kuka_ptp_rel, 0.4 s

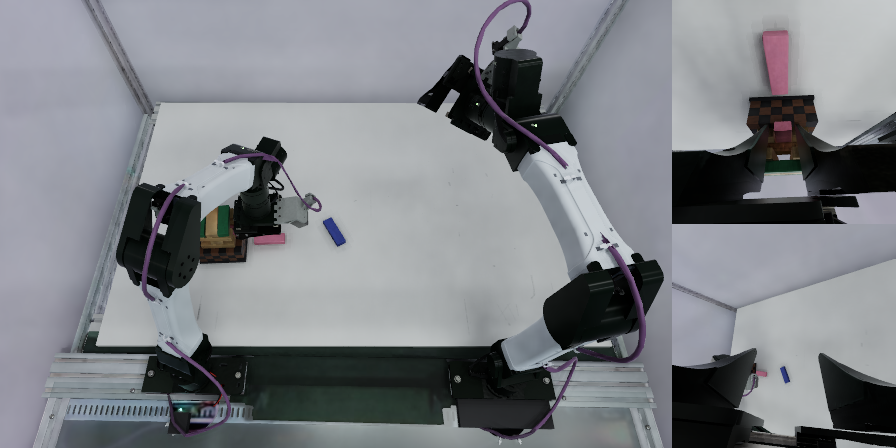R joints 12 89 91 -29 -6 34, 444 -175 327, 84 28 -46, 0 -85 -53, 92. L joints -20 107 76 -59 -4 66, 317 237 64, 0 7 -100, -100 -7 0, 42. Camera -157 15 945, 49 1 -87, 2 -100 -1

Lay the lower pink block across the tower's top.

L: GRIP(33.6)
